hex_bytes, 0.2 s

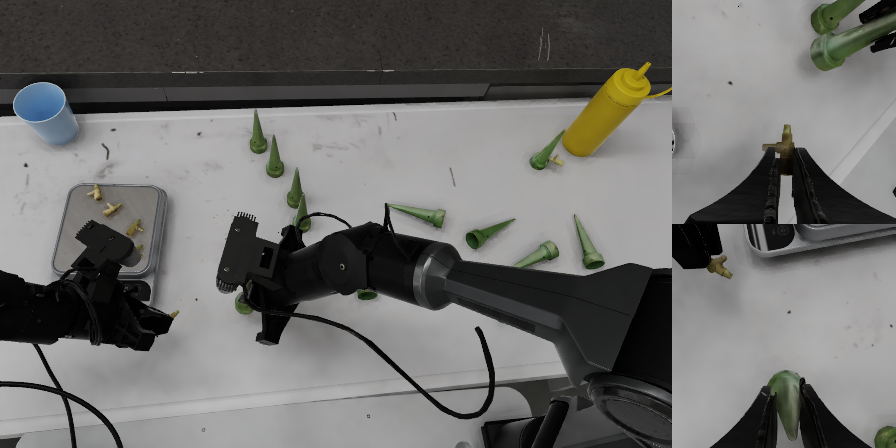R -56 622 207, -55 83 9, 16 0 99, 13. L -167 626 167, 56 82 13, 75 -43 -50, 7. Camera 718, 8 89 44, 100 -9 0

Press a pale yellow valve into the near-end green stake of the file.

7FB801803800800800FFF82684F88D6EE844851FFF
